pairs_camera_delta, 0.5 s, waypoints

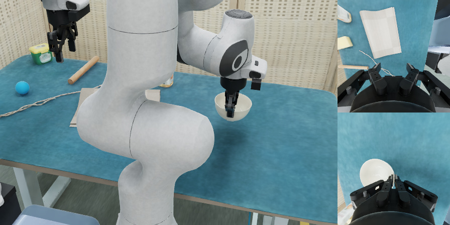R 191 -4 1156, 5 74 67, -26 66 -70, 5. L -326 -185 1196, -1 83 55, -25 54 -81, 78. Camera 739, 0 -84 -54

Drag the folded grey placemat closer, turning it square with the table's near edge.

R: position x=+55 y=+34 z=-83 rotation rx=+0.2 ry=-0.4 rz=-0.1 grip=-5 | L: position x=+77 y=+14 z=+90 rotation rx=-0.5 ry=-5.3 rz=-3.8 grip=-1
